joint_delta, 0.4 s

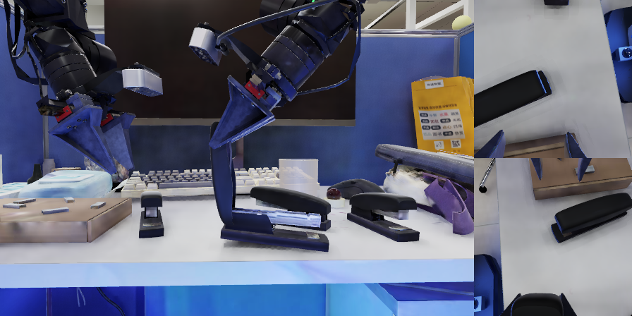R joints 31 106 82 -33 -31 -43, 339 16 124, 9 67 -74, 99 -11 1, 27. L joints -11 114 95 -66 27 87, 373 152 93, -6 -49 -87, -99 15 -2, 43. Camera -32 -5 117, 100 1 -4, 1 -100 0

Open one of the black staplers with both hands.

R581647761246675521490 L602557625381312647486
